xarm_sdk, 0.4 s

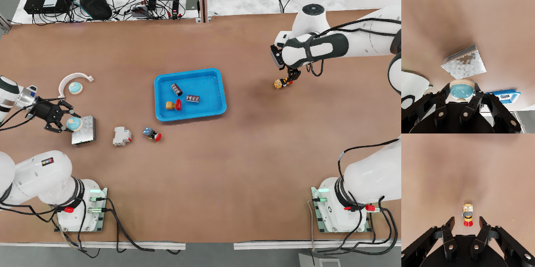R 533 -367 89, -1 -1 -100, 95 30 -1, 70. L 296 576 105, -15 -58 -80, 97 -25 0, 67. Camera -144 -28 1029, 38 5 -92, 0 -100 -6
right.set_servo_cartesian([533.4, -367.1, 89.2, -179.6, 0.3, 107.7])
right.set_gripper_position(677)
left.set_servo_cartesian([295.8, 576.3, 104.9, 179.7, 37.0, 75.4])
left.set_gripper_position(647)

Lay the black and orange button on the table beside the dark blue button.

right.set_servo_cartesian([533.0, -366.0, 48.8, -179.6, -0.2, 109.4])
right.set_gripper_position(676)
left.set_servo_cartesian([297.7, 575.3, 68.9, 179.6, 36.9, 75.4])
left.set_gripper_position(256)
